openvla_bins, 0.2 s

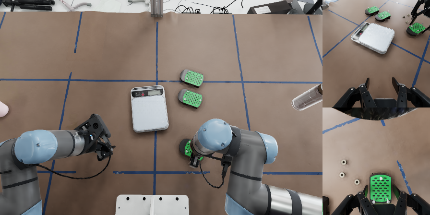R 135 169 758, 0 33 94, -35 88 -31, 79. L -203 124 729, 30 11 95, 57 78 -27, 71. Camera 786, 1 -33 -94

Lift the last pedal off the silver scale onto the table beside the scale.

128 125 119 128 128 128 229 128 128 128 128 128 128 207
